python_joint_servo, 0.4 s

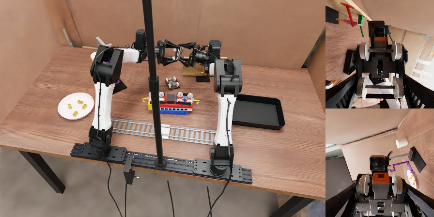R joints 9 127 86 39 -67 103, 518 -15 227, 24 97 0, -25 7 -97, 64. L joints -12 118 84 16 63 -87, 485 0 237, 24 -96 -13, 24 -7 97, 65. Camera -472 -96 919, 65 11 -75, 17 -99 0
right.servo_j([0.150, 2.219, 1.498, 0.677, -1.167, 1.793])
right.gripper.move(0.064)
left.servo_j([-0.214, 2.057, 1.472, 0.279, 1.108, -1.513])
left.gripper.move(0.065)

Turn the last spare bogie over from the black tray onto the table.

right.servo_j([0.151, 2.222, 1.497, 0.679, -1.174, 1.793])
right.gripper.move(0.084)
left.servo_j([-0.213, 2.053, 1.465, 0.284, 1.095, -1.526])
left.gripper.move(0.024)
